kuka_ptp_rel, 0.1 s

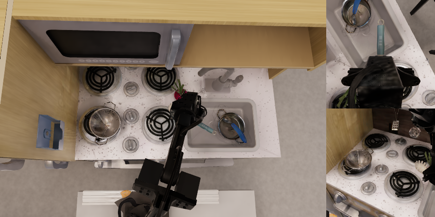R joints -19 21 18 -17 54 109, 289 -147 149, -13 -23 -96, -87 49 0, 9. Camera 149 2 917, 22 -7 -97, -1 -100 7

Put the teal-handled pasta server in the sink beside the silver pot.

PTP_REL {A1 -2.79, A2 3.52, A3 -2.11, A4 -0.08, A5 -1.28, A6 0.44}
GRIP(0.0)
